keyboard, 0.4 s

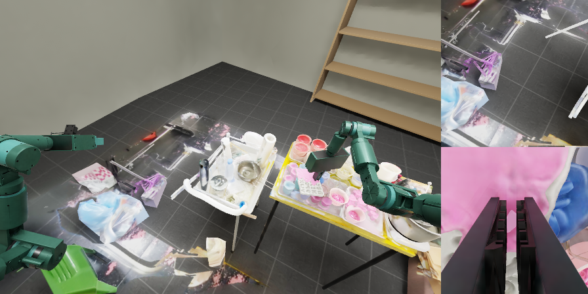R 455 736 540, 0 100 -1, 99 0 17, 6. L -472 467 498, 0 67 75, 100 0 1, 80. Base. Camera 825, 0 70 71, 100 0 0

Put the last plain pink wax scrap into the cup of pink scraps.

R> d2 r18 s4 x4
